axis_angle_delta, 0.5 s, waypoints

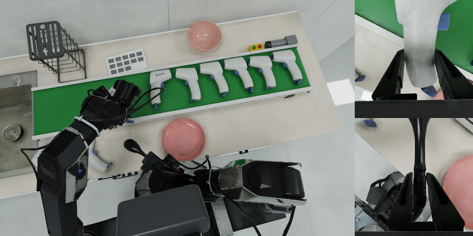R 197 34 117, 52 44 -73, 63 -77 -2, 15. L 390 121 124, 30 13 -94, 44 -90 2, 38. Camera 148 -30 855, 24 -6 -97, -22 -97 0

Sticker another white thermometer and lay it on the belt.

right position: -0.8 -0.2 -0.2; rotation: -0.03 0.31 0.95 2.1; gripper: 0.0
left position: 6.6 -1.6 -2.1; rotation: 0.07 -0.12 -0.99 36.6; gripper: 0.0
